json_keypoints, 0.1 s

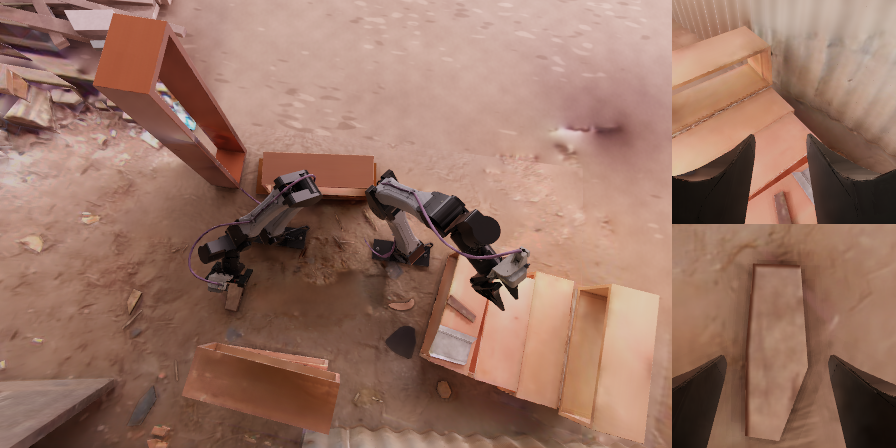R 201 -343 53, 80 -3 -60, -4 -100 1, 77. L 164 405 495, 72 70 -6, 70 -72 1, 39. Camera 244 23 1340, -23 -3 -97, -14 99 0
{"right": {"points": [105.7, -339.0, 126.0, 203.0, -294.5, 53.1, 199.4, -391.4, 53.7]}, "left": {"points": [78.5, 321.5, 502.1, 184.8, 384.1, 495.3, 143.9, 426.0, 494.5]}}

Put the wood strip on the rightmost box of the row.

{"right": {"points": [112.1, -340.1, 108.9, 208.5, -294.3, 35.5, 205.0, -391.7, 34.8]}, "left": {"points": [78.5, 321.5, 502.1, 184.7, 384.2, 495.3, 144.0, 425.9, 494.5]}}
